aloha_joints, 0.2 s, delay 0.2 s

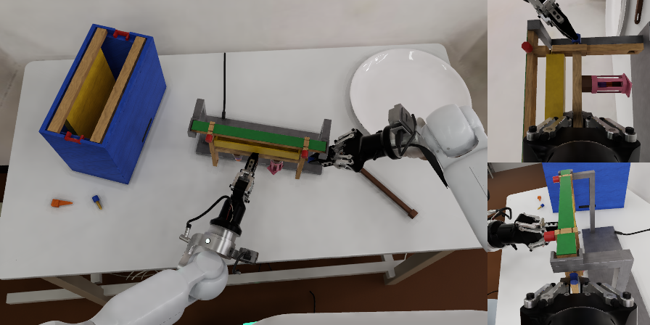R joints -25 47 -10 70 20 -16 -68, 527 -136 142, 10 77 -63, 97 -21 -11, 14. L joints 40 -65 41 -76 45 29 -37, 550 -13 137, 92 -38 9, 9 -2 -100, 14. Camera 108 26 1081, 40 -1 -91, -2 -100 0
[0.704, -1.128, 0.723, -1.327, 0.781, 0.502, -0.639, 0.15, -0.437, 0.824, -0.171, 1.230, 0.357, -0.286, -1.196, 0.15]

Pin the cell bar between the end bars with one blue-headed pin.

[0.704, -1.128, 0.722, -1.327, 0.781, 0.502, -0.639, 0.00, -0.495, 0.797, -0.154, 1.316, 0.334, -0.218, -1.100, 0.00]
